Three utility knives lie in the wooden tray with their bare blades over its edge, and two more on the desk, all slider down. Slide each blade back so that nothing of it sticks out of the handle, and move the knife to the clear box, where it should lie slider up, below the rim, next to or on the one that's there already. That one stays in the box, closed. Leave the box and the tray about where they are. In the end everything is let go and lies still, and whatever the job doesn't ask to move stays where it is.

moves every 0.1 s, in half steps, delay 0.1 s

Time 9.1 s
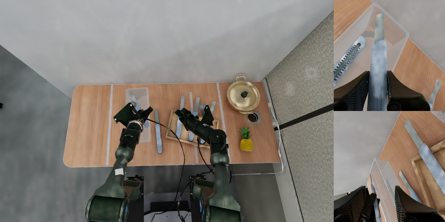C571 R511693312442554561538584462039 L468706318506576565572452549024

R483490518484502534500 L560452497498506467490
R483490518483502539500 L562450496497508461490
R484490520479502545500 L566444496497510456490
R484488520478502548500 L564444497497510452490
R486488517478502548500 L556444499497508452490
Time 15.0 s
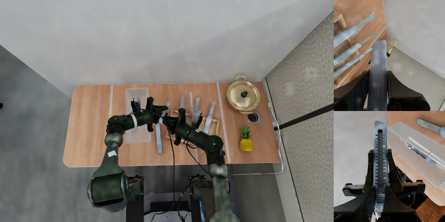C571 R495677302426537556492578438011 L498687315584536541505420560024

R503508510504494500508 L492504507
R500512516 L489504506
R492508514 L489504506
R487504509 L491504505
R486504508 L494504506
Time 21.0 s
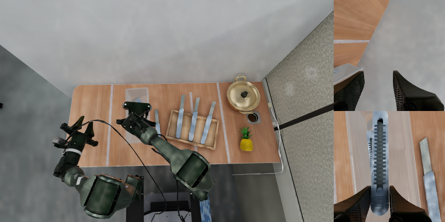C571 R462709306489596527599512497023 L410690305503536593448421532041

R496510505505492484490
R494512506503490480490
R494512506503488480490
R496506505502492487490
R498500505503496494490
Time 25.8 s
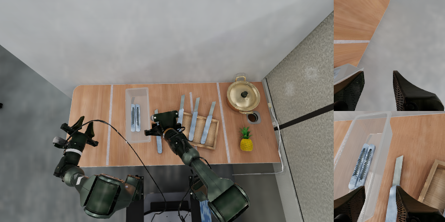C571 R487708305460575552591529529041 L410690305503536593448421532041

R519498472532506512500
R505502475525508509500
R501504481515510499500
R501508481511514492500
R504516477508516489500
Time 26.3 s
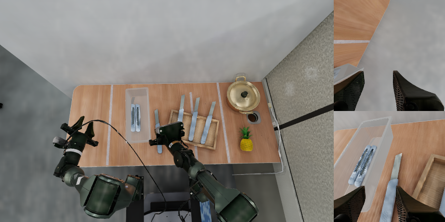C571 R489711298456564563590530532041 L410690305503536593448421532041

R509518479505514488500
R508520482503514489500
R503518485500512488500
R501518486500512488500
R502516487499512489500
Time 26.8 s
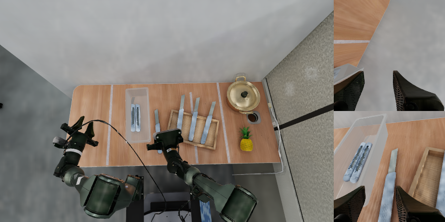C571 R489714294465564568594524525041 L410690305503536593448421532041

R501512490500510491500
R500510491501510493500
R496508493501508493500
R495506496502508495500
R496502497501506497500
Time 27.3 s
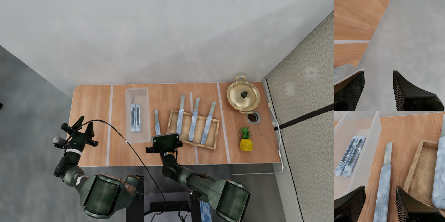C571 R490717291475567570597516519041 L410690305503536593448421532041

R496498500
R496496502
R495496503
R496496502
R496496502
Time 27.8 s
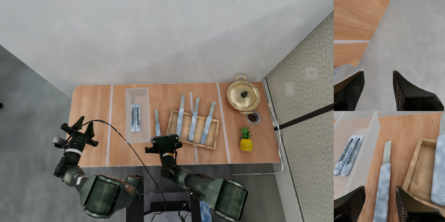C571 R490718291477567570597515517041 L410690305503536593448421532041

R496498502
hold
hold
hold
hold
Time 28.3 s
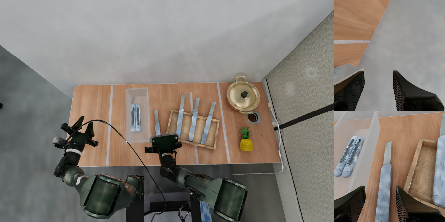C571 R489717291477567571597515517041 L410690305503536593448421532041

R495526512500500500493
R489554522500500500493
R487572523
R490580519
R497560511
R498540505
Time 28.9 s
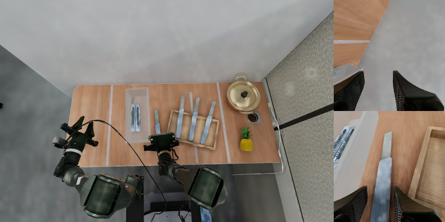C571 R487728294478568570598514517035 L410690305503536593448421532041

R504522503
R509524495
R511524492495498498465
R514522488492500498465
R513522486491498496477
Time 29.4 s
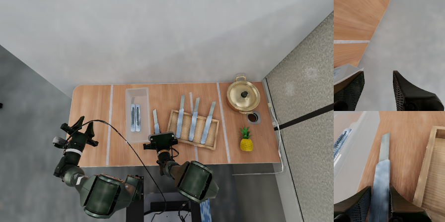C571 R486731297476563573597516518024 L410690305503536593448421532041

R513522486491500496477
R512522484491500496477
R511514487491500496490
R510506490491498496490
R510490493491500496490
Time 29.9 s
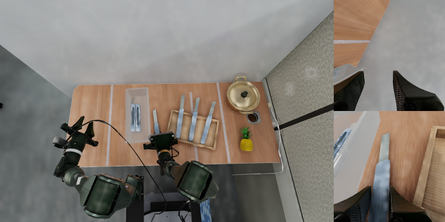C571 R486731297476563573597516519024 L410690305503536593448421532041

R508476493491500496490
R504448495490502510490
R498422501491504525490
R495408512495504532490
R494406519498504533490
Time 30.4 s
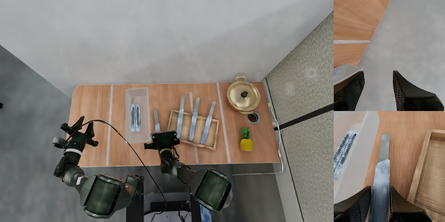C571 R487725296474568569597519517024 L410690305503536593448421532041

R493404524498502533490
R494412531493502538490
R495418532489502542490
R497436531484504545490
R497448529481504545490
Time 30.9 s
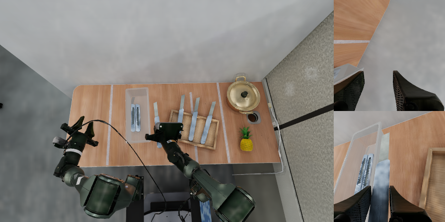C571 R487709301461564566590543511024 L410690305503536593448421532041

R497458524481504540490 L531500506500508500500
R497462520482502537490 L560500515500516500500
R497466515483502532490 L576498518501520502500
R498468513484500529490 L586494519500522504500
R499470514481502528490 L587492518500522504500
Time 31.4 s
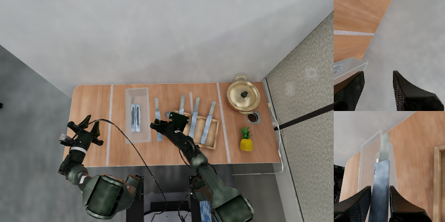C571 R488702307447561559574567497024 L418691307510536593449422536041

R500474513482502526490 L583492519502522504500
R500472512482502526490 L582494517501522502500
R501470511480502527490 L586494517501522502500
R501470511482502526490 L581494515501520502500
R501470511480502527490 L583494514501520502500
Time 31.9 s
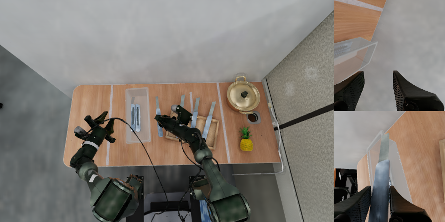C571 R489698310438558552560578484024 L436691310525536590457421544041

R503470510480502527490 L586494515501522502500
R502470508482502526490 L581494515503522501500
R502470508482502526490 L583494514502524499500
R502470508480502527490 L585494513501524502500
R502470508480502527490 L579494512501524502500
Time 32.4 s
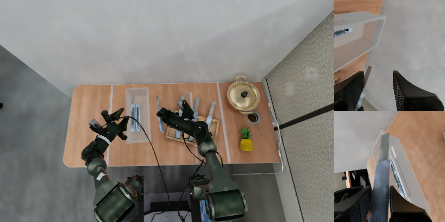C571 R490695312430554546546584471024 L453691314540536584465421550041

R501470506479502528490 L581494511501526502500
R501472506479502528490 L581492511503528501500
R501472506480502527490 L576492514503526501500
R500472504482502526490 L562492514503526501500
R500474504484502525490 L551494513503524501500
